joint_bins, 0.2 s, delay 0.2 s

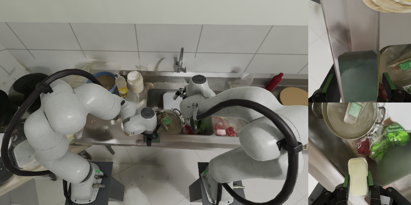R joints 21 -13 2 -158 1 145 -32, 356 -240 128, 0 -1 -100, 83 -55 0, 35. L joints -26 15 -28 -148 21 160 -157, 231 10 24, 0 0 -100, 100 -8 0, 90. Camera -183 -40 1129, 53 2 -85, 1 -100 -2

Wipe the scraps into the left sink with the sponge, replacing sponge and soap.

128 128 128 128 128 128 128 0 125 127 130 128 126 128 130 254
